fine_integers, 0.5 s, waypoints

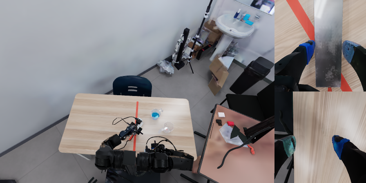R 126 -158 33, 5 22 -97, 99 14 8, 56. L 331 -16 45, 42 -24 -88, -53 -85 -1, 43. Camera -118 -34 1354, 54 3 -84, 6 -100 1
12572,-15808,3330,-19667,-22860,-3019,5600,33072,-1643,4454,28163,-8064,7301,4323

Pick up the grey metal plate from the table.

12575,-15824,3323,-19678,-22866,-3017,5607,35321,4180,5240,30325,-622,7983,3666
